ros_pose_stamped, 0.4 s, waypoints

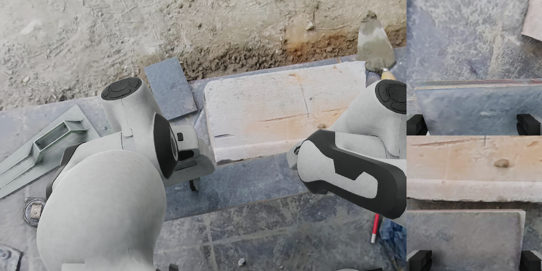R 283 -194 143, -11 15 -98, -1 -99 -15, 78. L 280 131 138, -46 -16 -87, 9 -99 13, 78. Camera 105 96 1059, 29 -5 -96, -17 -99 0
right_pose: {position: {x: 0.2825, y: -0.1937, z: 0.1427}, orientation: {x: -0.996, y: 0.001, z: 0.054, w: 0.074}}
right_gripper: {position: 0.0780}
left_pose: {position: {x: 0.2803, y: 0.1307, z: 0.1383}, orientation: {x: 0.967, y: 0.027, z: -0.242, w: 0.076}}
left_gripper: {position: 0.0780}

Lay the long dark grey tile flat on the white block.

right_pose: {position: {x: 0.3376, y: -0.2074, z: 0.1535}, orientation: {x: -0.995, y: 0.002, z: 0.070, w: 0.069}}
left_pose: {position: {x: 0.3408, y: 0.0573, z: 0.1547}, orientation: {x: 0.963, y: 0.022, z: -0.259, w: 0.068}}
